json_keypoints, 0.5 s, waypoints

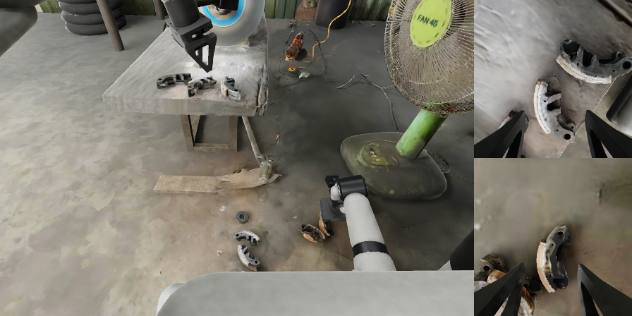R 473 -255 68, 26 -1 -97, -1 -100 0, 47. L 585 135 546, 12 -23 -96, -88 -47 0, 53. Base. Camera 64 61 775, 69 -1 -72, -1 -100 0
{"right": {"points": [441.6, -254.5, 183.4, 473.3, -221.6, 67.4, 472.6, -289.1, 67.8]}, "left": {"points": [570.6, 162.7, 662.3, 552.9, 117.6, 546.5, 617.6, 152.0, 546.4]}, "base": [0.0, 0.0, 0.000]}

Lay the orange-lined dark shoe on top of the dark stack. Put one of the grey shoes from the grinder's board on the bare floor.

{"right": {"points": [440.9, -255.6, 163.9, 472.6, -221.4, 48.1, 472.1, -290.3, 48.1]}, "left": {"points": [575.3, 168.4, 653.3, 562.0, 122.7, 537.0, 625.9, 160.6, 538.6]}, "base": [0.0, 0.0, -0.001]}
